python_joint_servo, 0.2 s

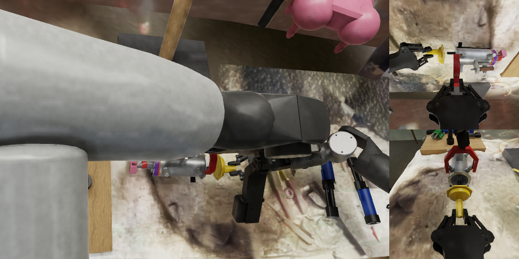R joints 69 56 -105 -78 55 -18 51, 390 -138 20, 0 87 -50, 100 0 0, 17. L joints -117 1 118 -94 -9 -3 -62, 394 -51 132, 28 0 -96, 1 100 0, 12. Camera 154 193 707, 43 -30 -85, -11 -95 28
right.servo_j([1.200, 0.985, -1.831, -1.369, 0.952, -0.315, 0.887])
right.gripper.move(0.017)
left.servo_j([-2.038, 0.025, 2.057, -1.646, -0.152, -0.050, -1.091])
left.gripper.move(0.012)

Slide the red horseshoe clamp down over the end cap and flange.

right.servo_j([1.201, 0.982, -1.828, -1.364, 0.955, -0.318, 0.889])
right.gripper.move(0.000)
left.servo_j([-2.038, 0.024, 2.058, -1.645, -0.153, -0.050, -1.090])
left.gripper.move(0.000)
